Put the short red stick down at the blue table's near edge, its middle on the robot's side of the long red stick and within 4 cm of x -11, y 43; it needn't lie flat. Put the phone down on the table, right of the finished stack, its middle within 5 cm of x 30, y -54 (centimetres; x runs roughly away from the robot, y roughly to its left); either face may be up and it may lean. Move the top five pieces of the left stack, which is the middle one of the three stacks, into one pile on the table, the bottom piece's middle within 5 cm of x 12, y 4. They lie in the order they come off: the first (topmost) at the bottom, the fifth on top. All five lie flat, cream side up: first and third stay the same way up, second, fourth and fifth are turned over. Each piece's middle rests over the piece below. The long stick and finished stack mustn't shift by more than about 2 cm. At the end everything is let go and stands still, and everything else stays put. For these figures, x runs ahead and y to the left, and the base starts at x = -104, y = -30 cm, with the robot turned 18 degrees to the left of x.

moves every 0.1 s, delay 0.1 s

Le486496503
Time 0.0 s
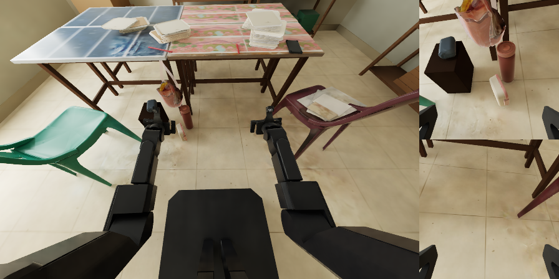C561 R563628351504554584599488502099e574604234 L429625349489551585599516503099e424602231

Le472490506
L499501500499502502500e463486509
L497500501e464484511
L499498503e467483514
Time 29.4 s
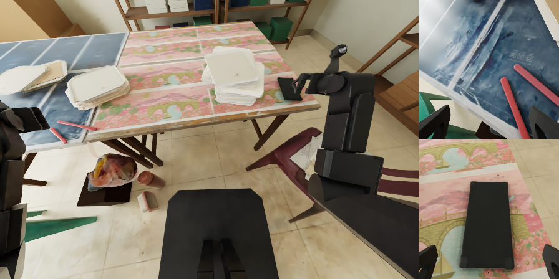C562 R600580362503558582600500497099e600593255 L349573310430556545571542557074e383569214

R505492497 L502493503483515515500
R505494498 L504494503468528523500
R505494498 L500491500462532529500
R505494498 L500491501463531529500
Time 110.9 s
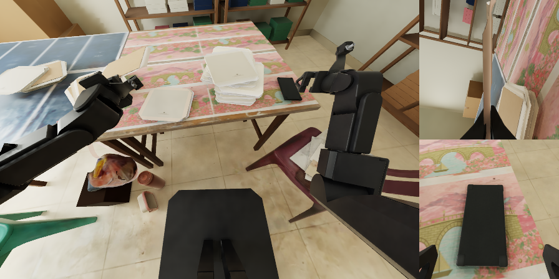C562 R601577361503556583600500496099e601593254 L428557343486509599528596496002e374548247

L525499493503504471498
L512501497504498449498
L505504500504495445498
L503501501504495445498
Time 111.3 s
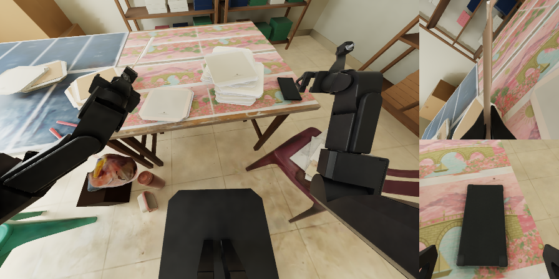C562 R601577361503556583600500496099e601593254 L434557341492510599570571499002e378557246

L503497500505495446498
L503496499505495445498
L503496499505494444498
L502494499506493444498
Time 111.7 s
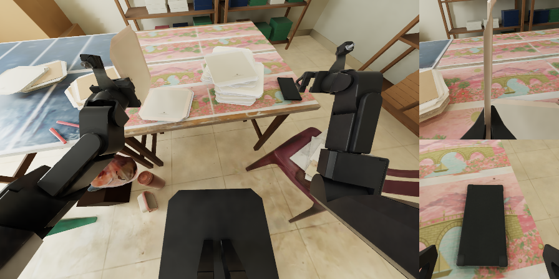C562 R601577361503556583600500496099e601593254 L434558342492511599599488509002e393578243

L502493499506493444498
L499494499506493444498
L498494499506492443498
L495496499505491443498
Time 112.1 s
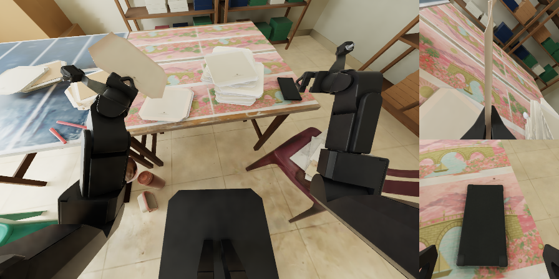C562 R601577361503556583600500496099e602593254 L435558342493511599557419513002e418598241

L505508499500496462498
L510516500497500482498
L514526500493503490498
L519535500491504488498e527507492
